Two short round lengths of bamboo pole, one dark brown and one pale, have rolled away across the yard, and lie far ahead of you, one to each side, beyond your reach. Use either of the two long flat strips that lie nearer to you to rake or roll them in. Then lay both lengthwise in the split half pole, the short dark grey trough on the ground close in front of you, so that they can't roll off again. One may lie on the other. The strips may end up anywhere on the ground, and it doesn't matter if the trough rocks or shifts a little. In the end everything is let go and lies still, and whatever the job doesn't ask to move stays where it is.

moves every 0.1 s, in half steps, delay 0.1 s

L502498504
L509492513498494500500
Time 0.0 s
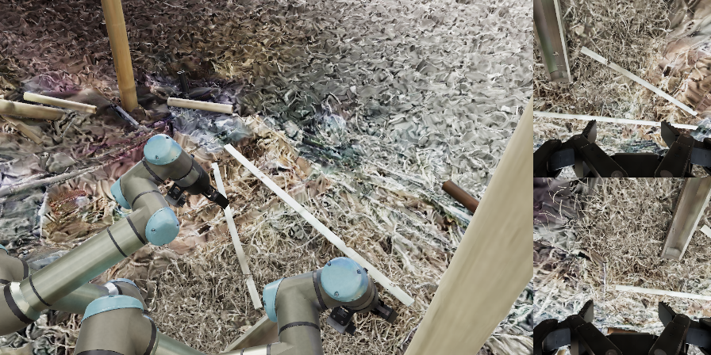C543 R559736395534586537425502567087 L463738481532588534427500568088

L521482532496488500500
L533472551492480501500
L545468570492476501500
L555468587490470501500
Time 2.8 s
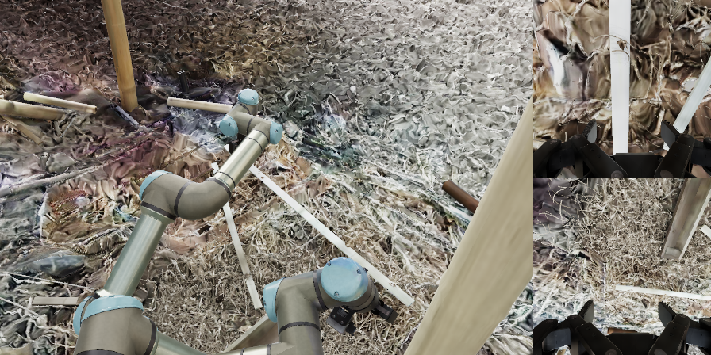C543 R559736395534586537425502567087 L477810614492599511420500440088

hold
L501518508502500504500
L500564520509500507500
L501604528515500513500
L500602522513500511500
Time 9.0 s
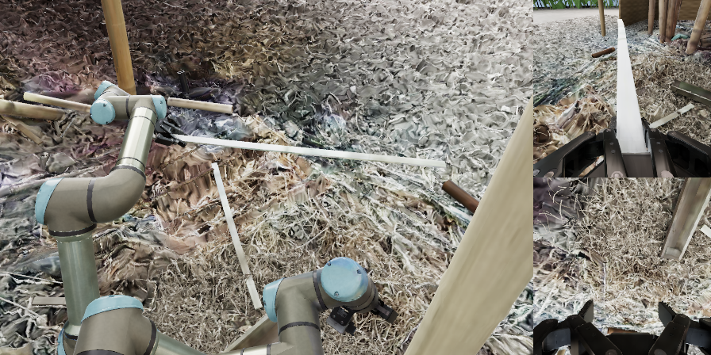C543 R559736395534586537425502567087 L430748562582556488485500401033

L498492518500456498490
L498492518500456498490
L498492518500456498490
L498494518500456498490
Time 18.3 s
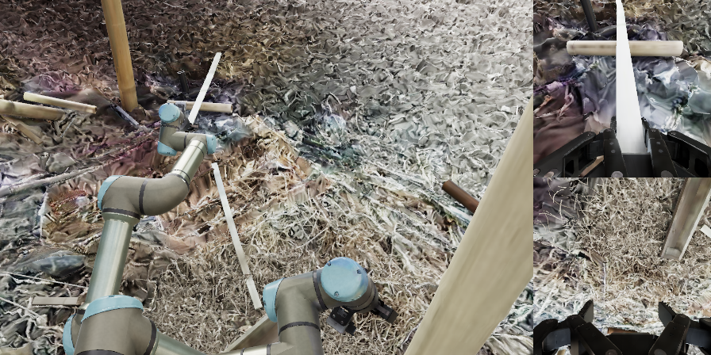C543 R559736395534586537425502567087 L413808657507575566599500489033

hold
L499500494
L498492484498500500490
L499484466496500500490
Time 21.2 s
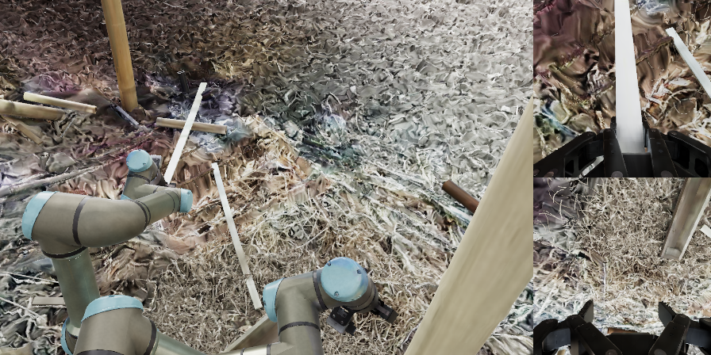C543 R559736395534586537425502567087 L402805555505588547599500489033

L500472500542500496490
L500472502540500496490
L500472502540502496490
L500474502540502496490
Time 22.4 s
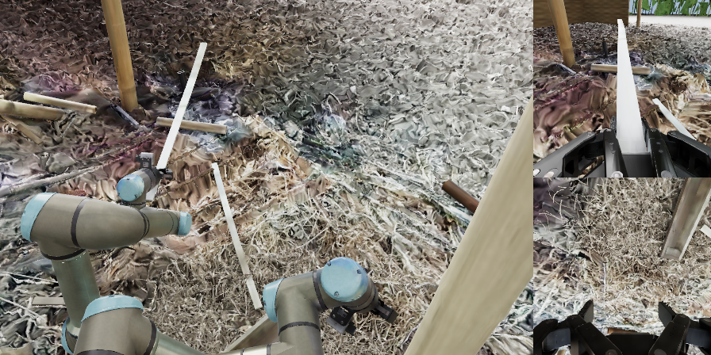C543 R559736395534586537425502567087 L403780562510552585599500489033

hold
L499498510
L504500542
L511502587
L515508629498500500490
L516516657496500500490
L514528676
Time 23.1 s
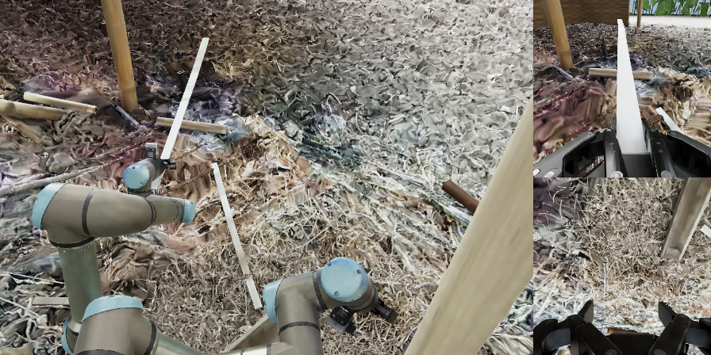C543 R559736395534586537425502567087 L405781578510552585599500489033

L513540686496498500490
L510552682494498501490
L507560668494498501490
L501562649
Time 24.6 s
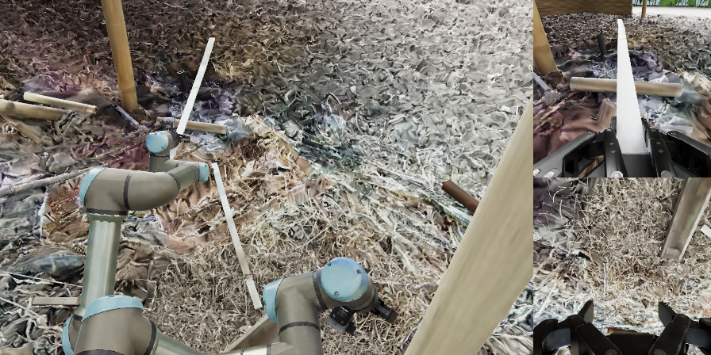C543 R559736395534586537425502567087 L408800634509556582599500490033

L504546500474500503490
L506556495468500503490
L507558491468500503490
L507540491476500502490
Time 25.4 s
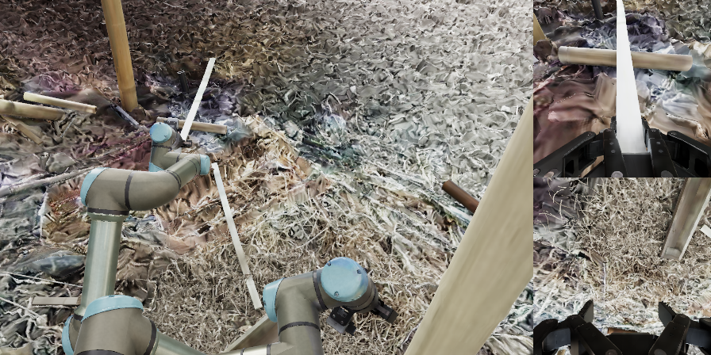C543 R559736395534586537425502567087 L408811633507574567599500490033

L504504500
L504504500
L504504500
L502504500
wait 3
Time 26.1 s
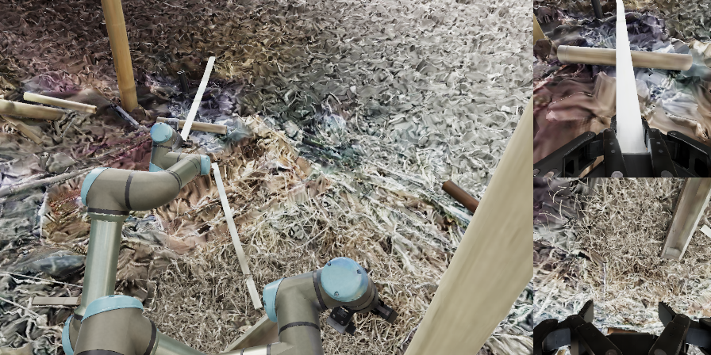C543 R559736395534586537425502567087 L409811633507574567599500490033

L499498492
L499490470496500500490
L497478434490500501490
L496466398486500501490
L490462366482500502490
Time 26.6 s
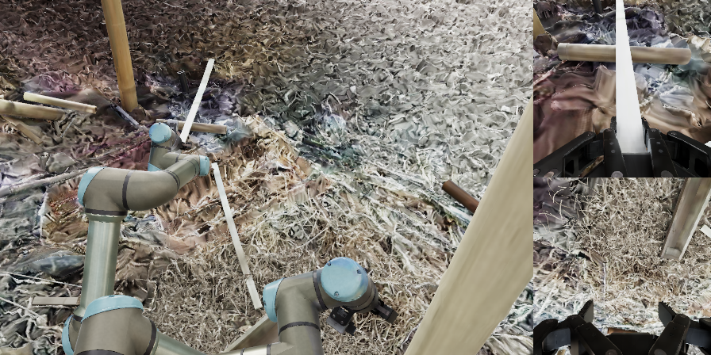C543 R559736395534586537425502567087 L408810625507577564599500490033

L487464336480500502490
L483468311478500502490
L481478293478500502490
L478488283476500502490
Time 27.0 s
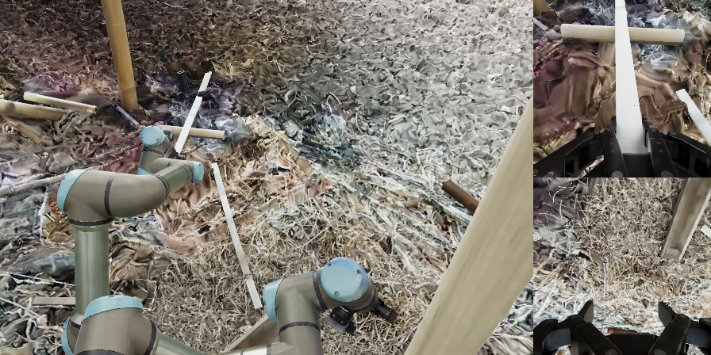C543 R559736395534586537425502567087 L406804595506585553599500490033

L476500279476500502490
L474510287478500502490
L474518306480500502490
L477522333484500502490
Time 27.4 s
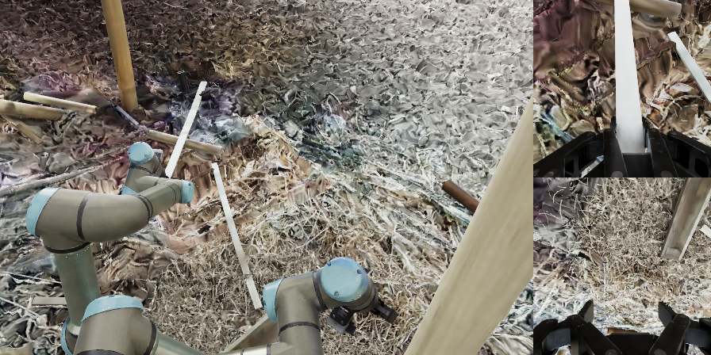C543 R559736395534586537425502567087 L402805556504592540599500489033

L481520371488498501490
L490514421494498501490
L495504466
L497500492
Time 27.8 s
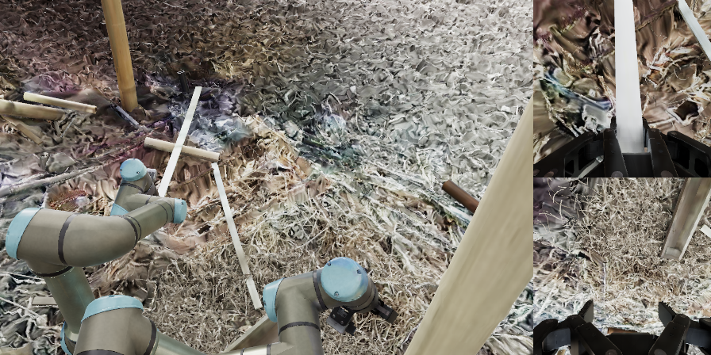C543 R559736395534586537425502567087 L399808534504594533600500490033

hold
hold
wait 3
L498488500516500500490
L500480502530500499490
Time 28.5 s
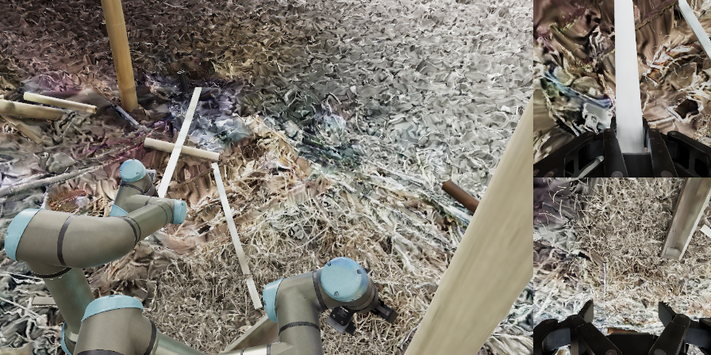C543 R559736395534586537425502567087 L399808534504594534600500490033

L500474502542502496490
L502474504542502496490
L500474502542502496490
L502474502542500496490
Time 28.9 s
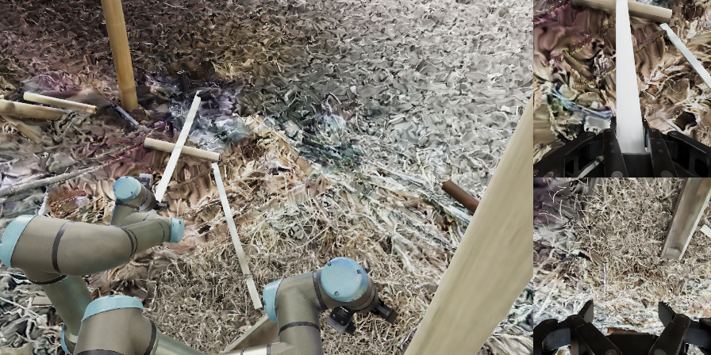C543 R559736395534586537425502567087 L398804534506583556599500489033

L502476502542500496490
L502476502542500496490
L501460510540500496490
L504442518540500496490
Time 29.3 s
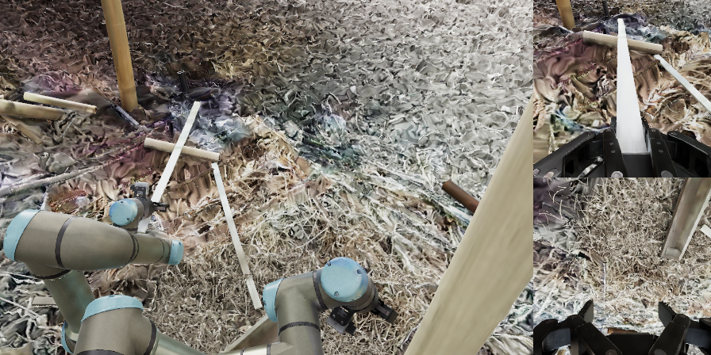C543 R559736395534586537425502567087 L398799535508565576599500490033

L505414532528500497490
L506398540516500498490
L503424532
L503468514
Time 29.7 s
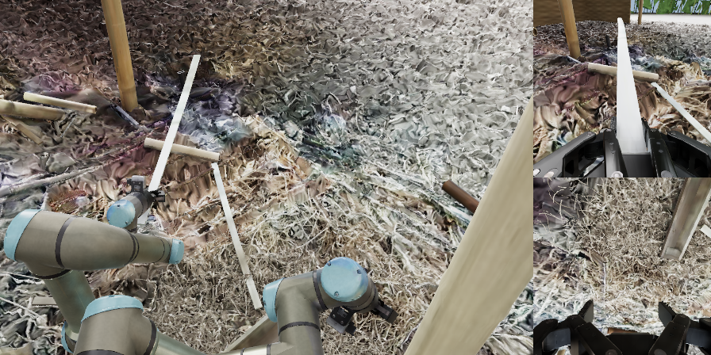C543 R559736395534586537425502567087 L399784540508552585599500490033

hold
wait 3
L507498505
L520496520498504500490
L545492544498508500490
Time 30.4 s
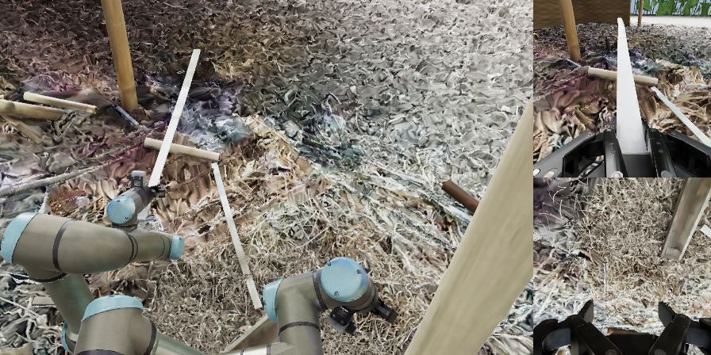C543 R559736395534586537425502567087 L400782542509551585599500490033

L573488569498512500490
L603484588500516500490
L629482604500520500490
L658484613500524500490
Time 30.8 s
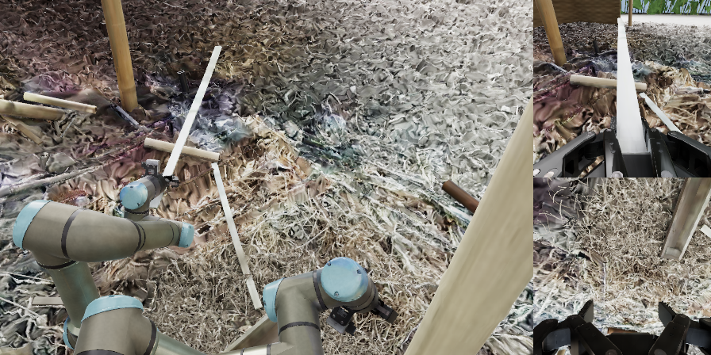C543 R559736395534586537425502567087 L414780554515552584598500482033

L687486618498526500490
L715490615498528500490
L740494608498530500490
L763500596498532502490
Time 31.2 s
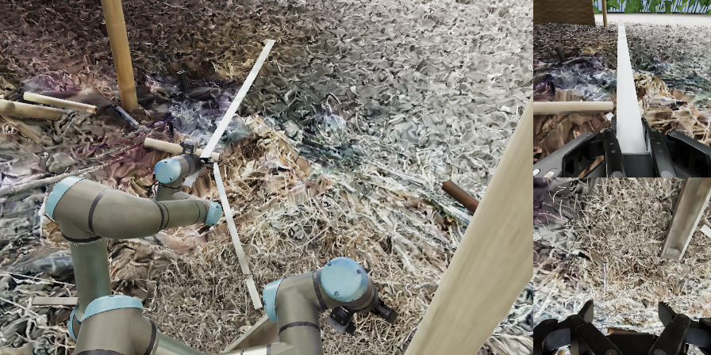C543 R559736395534586537425502567087 L449777575529553580594500466033

L783506580498532502490
L799514558498534502490
L813524535498534500490
L702518514498522500490
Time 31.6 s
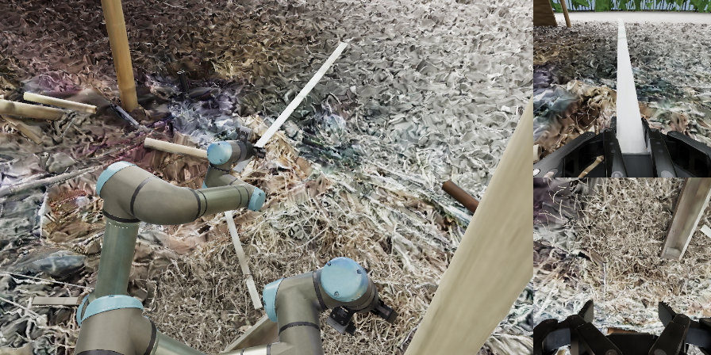C543 R559736395534586537425502567087 L501779589544554572585501447033

L705522495498522500490
L729528477498526502490
L707522479500524500490
L697530462498522502490
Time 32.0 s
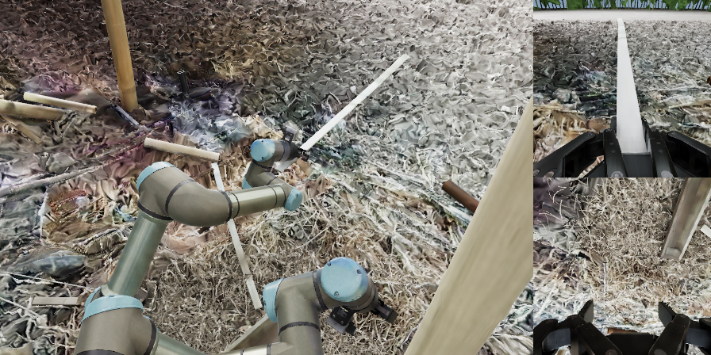C543 R559736395534586537425502567087 L543783588555555563575500434033

L715536442498524500490
L693530444498522500490
L676536434500520500490
L685538417500522502490
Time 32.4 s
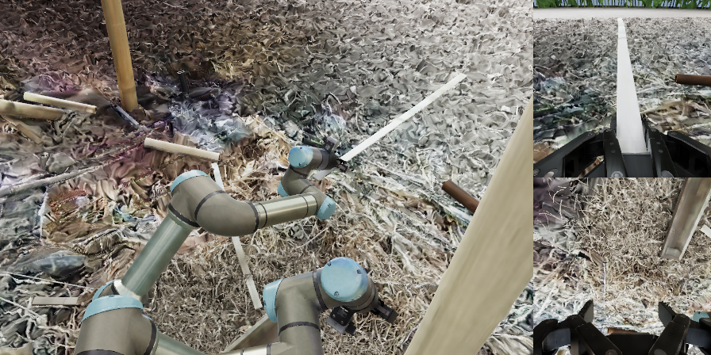C543 R559736395534586537425502567087 L577789579563556555566500425033

L747550374500530502490
L718554367498528502490
L688550368498524502490
L658546375498522500490
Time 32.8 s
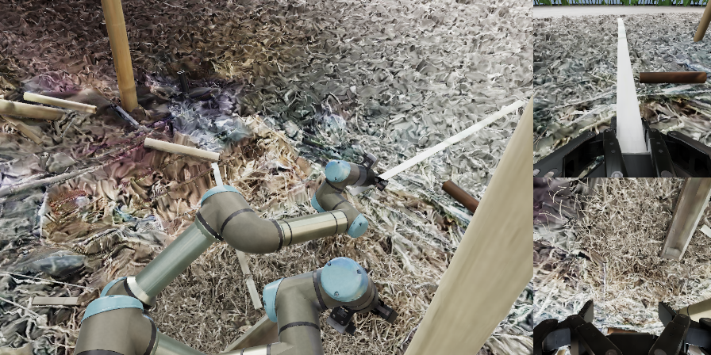C543 R559736395534586537425502567087 L616797558570557544553500415033

L629540388500518500490
L599534406500514500490
L571524428500510502490
L542516458500506502490
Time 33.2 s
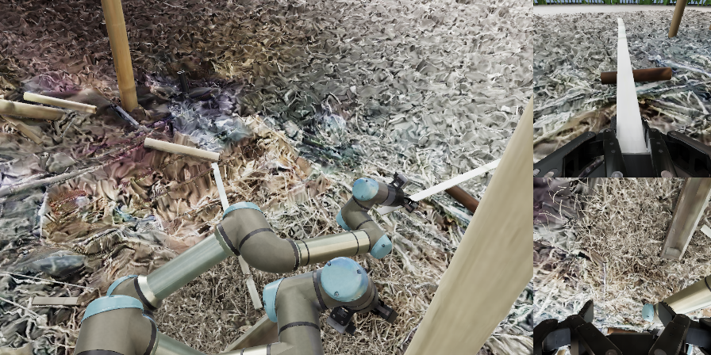C543 R559736395534586537425502567087 L638804539574557535543500410033

L518506482
L504504496
hold
hold
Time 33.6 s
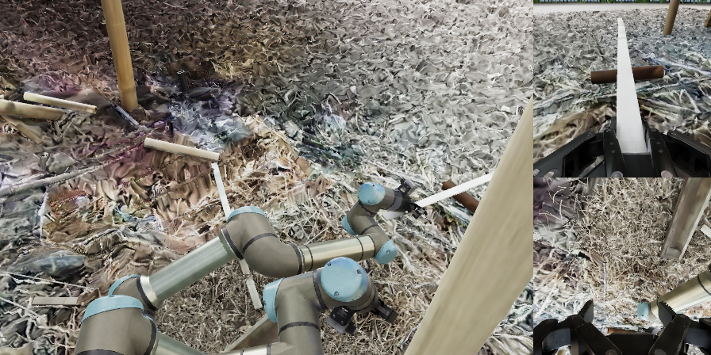C543 R559736395534586537425502567087 L642806535574557534541500409033

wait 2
L502502498498502502490
L499514494493502511490
L497528490488500523490
L489542487485498532490
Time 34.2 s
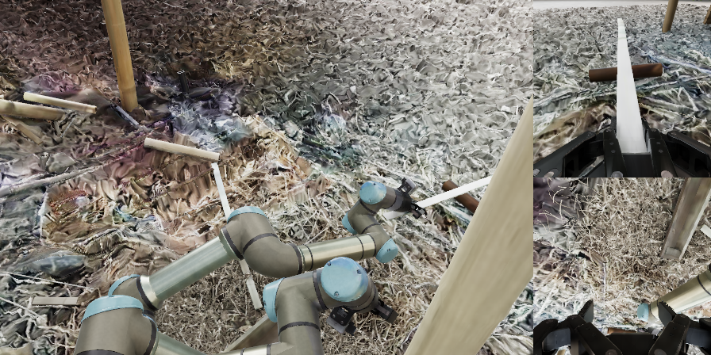C543 R559736395534586537425502567087 L642807534572561532541500409033

L484542482485500534490
L482538480487500529490
L484528485490500521490
L493516493495500511490
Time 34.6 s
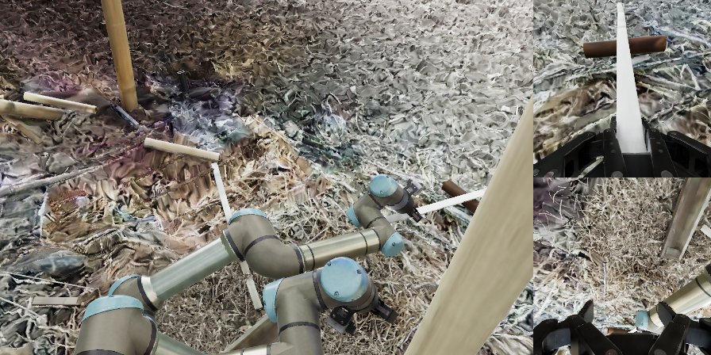C543 R559736395534586537425502567087 L639813531559576527541500409033

L498506498
hold
L498504500
L498504500
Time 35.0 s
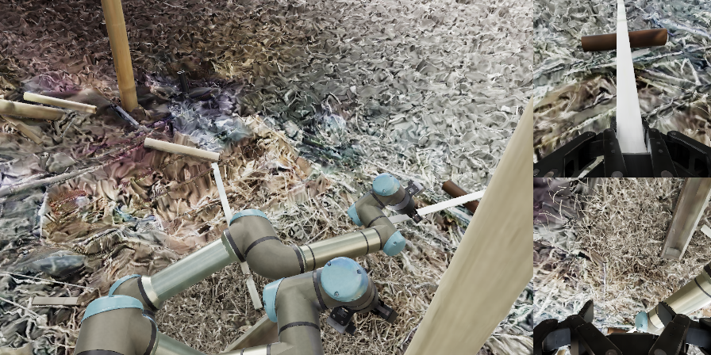C543 R559736395534586537425502567087 L639814531557578525541500409033

hold
hold
L498498500
L494498497
L485496493
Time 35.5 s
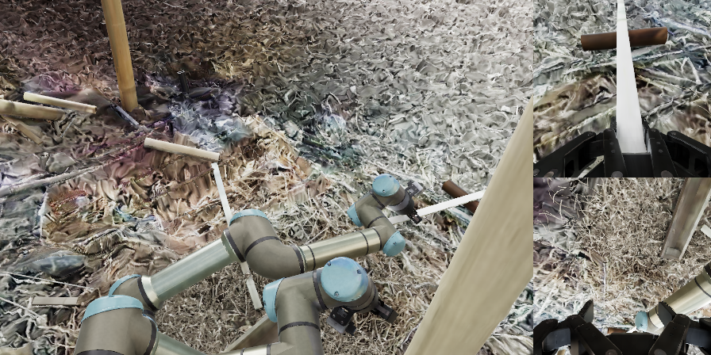C543 R559736395534586537425502567087 L638815530556579525541500409033

L477492488
L466490483498500502490
L455490476
L445492469498500504490
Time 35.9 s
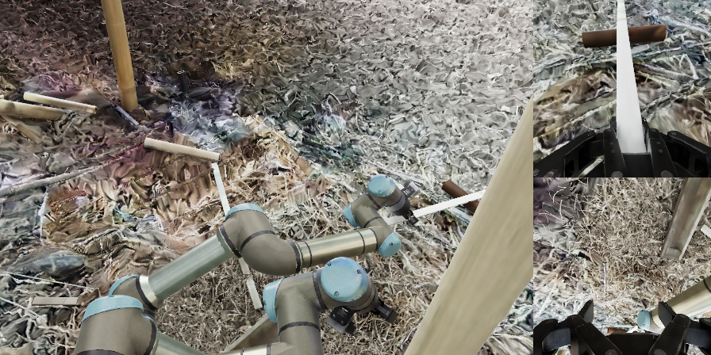C543 R559736395534586537425502567087 L634814528556579525541500409033

L432494465
L420492460498500504490
L407494457
L397498452498500504490
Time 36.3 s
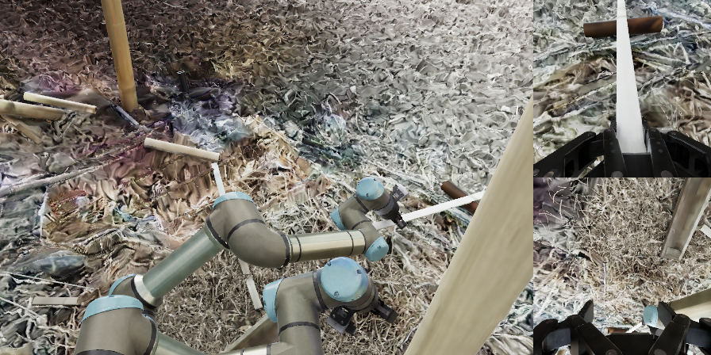C543 R559736395534586537425502567087 L621813522554581524541500409033

L388502449
L382502446498500504490
L378506446
L378508446498500504490
